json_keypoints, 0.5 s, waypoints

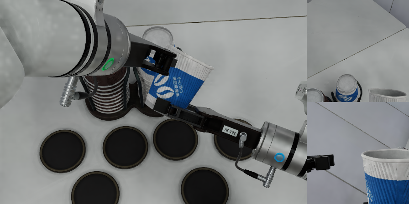R 386 11 248, 47 88 0, 49 -26 -83, 58. L 403 31 363, 47 -38 -79, -57 -82 5, 17. Camera 110 57 782, 47 -4 -88, -8 -100 0
{"right": {"points": [329.6, -95.0, 247.5, 367.4, 20.8, 280.4, 405.3, 0.7, 215.4]}, "left": {"points": [346.5, 77.1, 458.7, 392.8, 16.3, 364.4, 413.9, 46.4, 362.5]}}

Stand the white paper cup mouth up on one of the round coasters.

{"right": {"points": [330.3, -96.5, 248.3, 354.4, 26.8, 251.2, 420.3, -8.8, 245.2]}, "left": {"points": [347.2, 78.2, 459.5, 394.0, 17.9, 365.2, 414.7, 47.3, 363.5]}}
